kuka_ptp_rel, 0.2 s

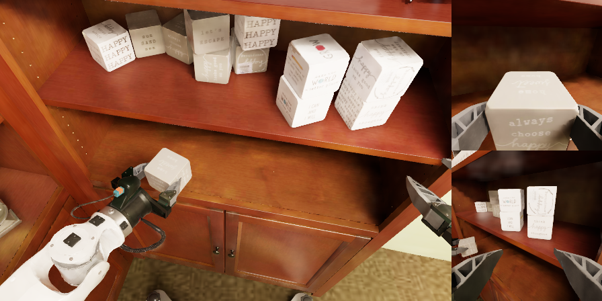R joints -136 -52 166 -142 71 43 32, 321 -289 360, 87 46 -17, 46 -89 0, 83. L joints 109 -34 -85 -126 -50 11 3, 449 163 159, 85 -48 -22, -50 -87 -1, 75. Camera 69 20 752, 60 1 -80, 1 -100 0

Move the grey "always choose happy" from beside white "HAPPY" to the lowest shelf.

R: GRIP(84.0)
L: PTP_REL {A1 -3.86, A2 -2.46, A3 5.02, A4 3.55, A5 2.66, A6 -0.79, A7 -0.36}
L: GRIP(60.3)
